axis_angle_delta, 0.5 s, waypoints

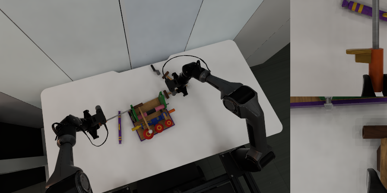R 440 -152 51, -4 22 -97, 100 9 -2, 32. L 381 308 100, 7 -26 -96, -99 -11 -5, 15. Camera 197 119 916, 29 -10 -95, -33 -94 0

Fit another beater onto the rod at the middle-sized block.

right position: 0.2 0.5 -3.2; rotation: 0.37 -0.93 -0.03 1.1; gripper: 3.1
left gripper: 0.0
